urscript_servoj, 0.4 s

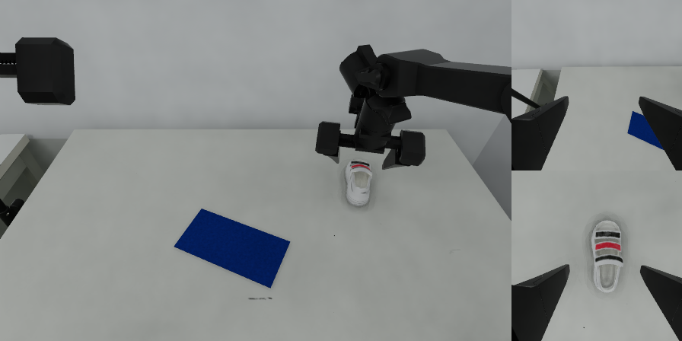R joints 16 127 107 -54 10 27, 483 -190 82, 30 -9 -95, -23 -97 2, 86. L joints 0 71 81 -49 0 1, 351 298 329, 77 0 -63, -1 -100 -1, 86. Camera 2 17 523, 72 1 -69, 1 -100 -1
servoj([0.2750, 2.2201, 1.8640, -0.9388, 0.1729, 0.4789]) # right
rq_move(0) # right
servoj([0.0013, 1.2365, 1.4159, -0.8611, 0.0065, 0.0144]) # left
rq_move(1) # left

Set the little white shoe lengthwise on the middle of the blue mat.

servoj([0.2628, 2.2384, 1.8378, -0.8927, 0.1673, 0.4680]) # right
